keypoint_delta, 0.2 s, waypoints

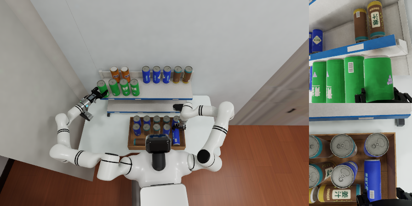R 181 1144 452, -2 100 1, 100 2 1, 62. L -363 920 659, 51 19 84, -85 -4 53, 56. Camera 1319, 0 86 51, 100 0 0

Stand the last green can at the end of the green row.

R494505497501500500501499500 L501497510530498481462493526
